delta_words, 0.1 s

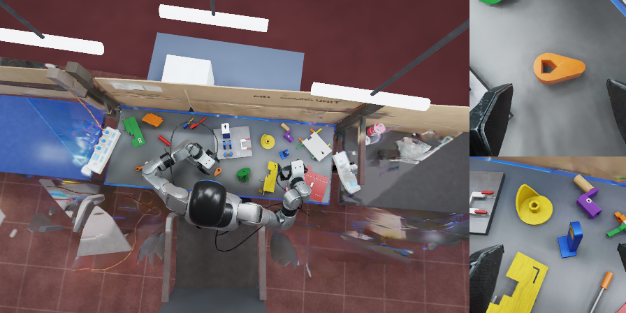R 237 1117 142, -19 61 77, 98 5 20, 82. L -103 1230 135, 55 70 -45, -63 -1 -78, 67. Camera 1270, 0 99 15, 100 0 0

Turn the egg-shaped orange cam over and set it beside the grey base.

R right 0 L right 7 down 14 near 9 tipaway 0 close 1
